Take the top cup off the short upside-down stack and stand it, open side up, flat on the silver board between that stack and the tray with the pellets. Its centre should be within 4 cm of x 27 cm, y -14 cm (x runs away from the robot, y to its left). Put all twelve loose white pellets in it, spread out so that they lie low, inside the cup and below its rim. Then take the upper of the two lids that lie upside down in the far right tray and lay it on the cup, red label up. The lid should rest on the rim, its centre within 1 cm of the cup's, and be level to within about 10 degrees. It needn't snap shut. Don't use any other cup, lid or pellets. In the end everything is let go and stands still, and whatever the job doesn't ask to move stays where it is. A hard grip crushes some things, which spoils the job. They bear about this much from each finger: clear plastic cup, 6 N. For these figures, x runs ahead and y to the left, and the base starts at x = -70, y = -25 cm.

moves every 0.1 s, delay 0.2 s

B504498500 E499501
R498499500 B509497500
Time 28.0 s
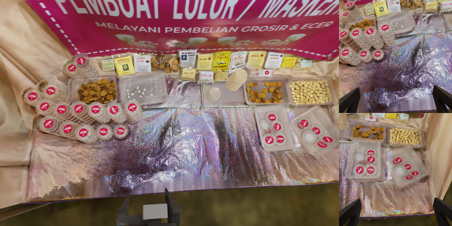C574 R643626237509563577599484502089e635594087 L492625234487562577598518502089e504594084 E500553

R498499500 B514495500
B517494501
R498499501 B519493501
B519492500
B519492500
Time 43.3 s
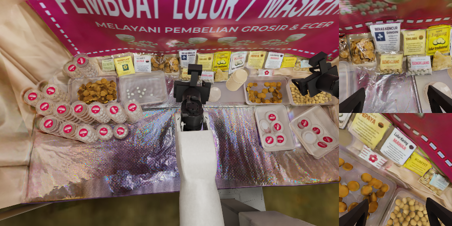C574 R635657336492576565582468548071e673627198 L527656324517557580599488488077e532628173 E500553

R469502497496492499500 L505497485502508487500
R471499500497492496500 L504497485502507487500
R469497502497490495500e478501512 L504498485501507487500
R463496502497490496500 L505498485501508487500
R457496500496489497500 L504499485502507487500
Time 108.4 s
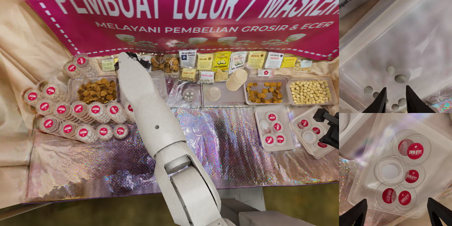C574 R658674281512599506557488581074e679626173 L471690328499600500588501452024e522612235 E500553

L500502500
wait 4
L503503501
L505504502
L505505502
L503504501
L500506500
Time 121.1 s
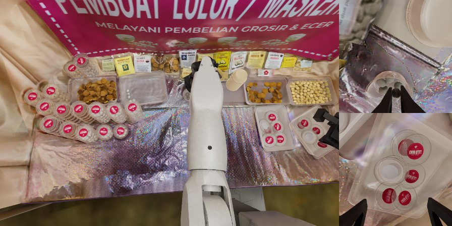C574 R658674281512599506557488581074e679626173 L533688325500600500551500414016e532622217 E500553

L483483499497494504500
L458477500496491506500
L439475502495490508500
L423484502494488509500
L419493501494488510500
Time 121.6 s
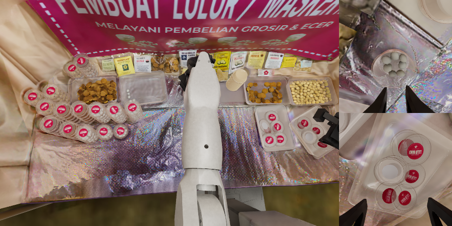C574 R658674281512599506558488581074e679626173 L521681323494600493560498420023e526620219 E500553

L422499498493488509500
L426500498493488508500
L433508499495490507500
L436513500496492506500
L457520499497496502500
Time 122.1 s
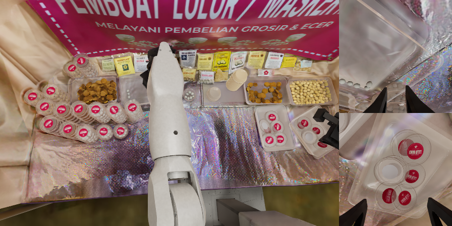C574 R658674281512599506558488581074e679626173 L479681321481596479576501435023e513613227 E500553

L476524499
L493519500e510500510
L504514500e512503506
L510511501
L509510502
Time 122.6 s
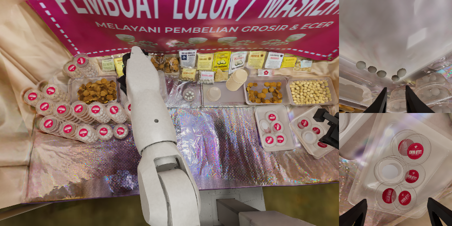C574 R658674281512599506557488581074e679626173 L466688319480595476578501437023e511609233 E500553

L505506501
L504504501
L505502502
L505502502
L505502502
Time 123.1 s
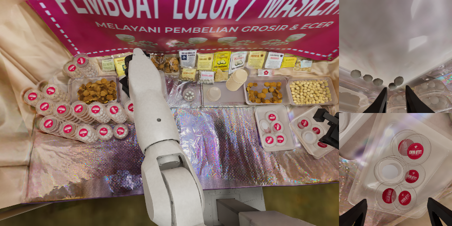C574 R658674281512599506557488581074e679626173 L467690319480595476578500437023e513609234 E500553

L505502501
L504502501
L503502501
L501502500
hold
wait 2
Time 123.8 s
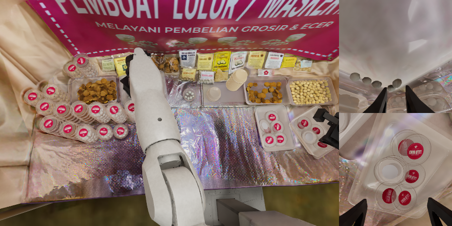C574 R658674281512599506557488581074e679626173 L468690320480595476577500437023e513609234 E500553

L501506499
L502510499
L502513498
L502513498
L500508499
L499504500
L499503500
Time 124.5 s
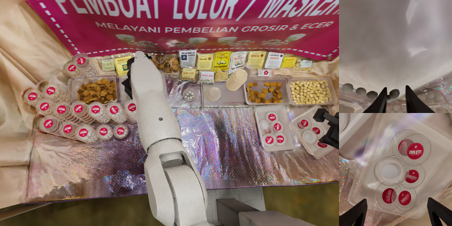C574 R658674281512599506557488581074e679626173 L469694319481595476578500437023e514609235 E500553

L500503500
L500503500
L500503500
L500503500
L500502500
L500502500
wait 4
L500502500500500500495
L500503499500500500495
L500502500500500501495
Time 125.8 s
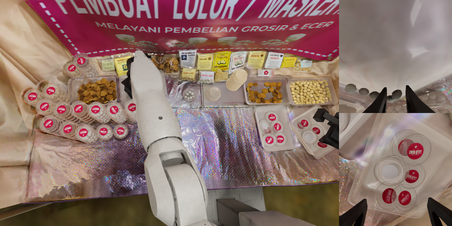C574 R658674281512599506557488581074e679626173 L469694320481595476578500437021e515609236 E500553

L499502500500500501495
L499502500500500501495
L499502500500500501495
L498500501500500501495
L498498503500500501495
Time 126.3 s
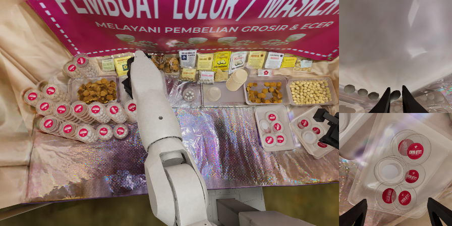C574 R658674281512599506557488581074e679626173 L469694320481595476578500437014e515609235 E500553

L502486505501500501495
L506474506500500500495e501506494
L525462505501501499495e504512485
L541458505503503498509
L565475505505509494500
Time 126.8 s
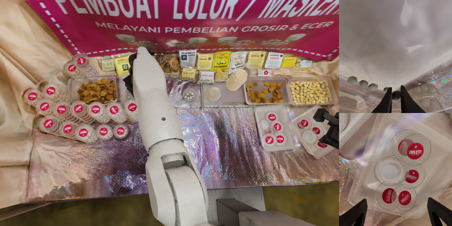C574 R658674281512599506557488581074e679626173 L472685321480595477577501437011e517611232 E500553

L575495501506512491500
L579508498506514489500
L579510498507515489500
L568516500507513490500
L558523500506511491500
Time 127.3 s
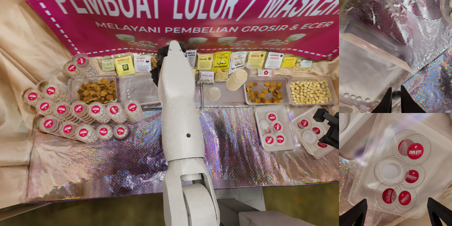C574 R658674281511599506557488581074e679626173 L507679325490599492563500422011e525618223 E500553

L540523498503508494500
L526520497501506495500
L511510498500503498500
L501503499
L497500500
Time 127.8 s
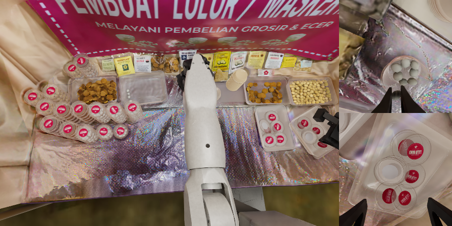C574 R658674281511599506557488581074e679626173 L527688326501600501551500414011e535622219 E500553

L497500500e493500501
L497499500e493501500
L495499500
L496499500
hold
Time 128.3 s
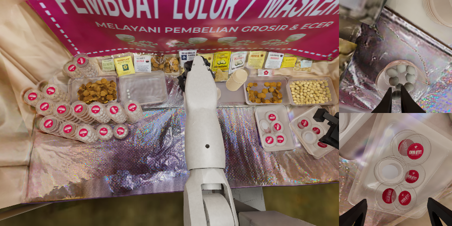C574 R658674281511599506557488581074e679626173 L526689326500600500551500414011e534622218 E500553

hold
hold
hold
hold
hold
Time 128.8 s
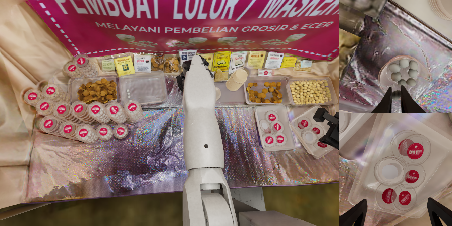C574 R658674281511599506557488581074e679626173 L525688326499600500551500414011e534622218 E500553

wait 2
L500502500500500500514
L500502500500500500511
L497496500499494500506
L494490500498489501500
L475481500498481502500
L458475501498476502500
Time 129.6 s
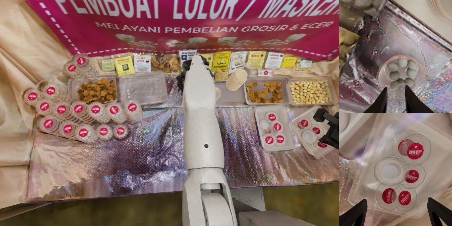C574 R658674281511599506557488581074e679626173 L524686325499600497561498421022e532621220 E500553

L439481500497472504500
L432489499496470505500
L447496498496476503500
L462501498497482502500e507496514
L470502498498485501500e516497516
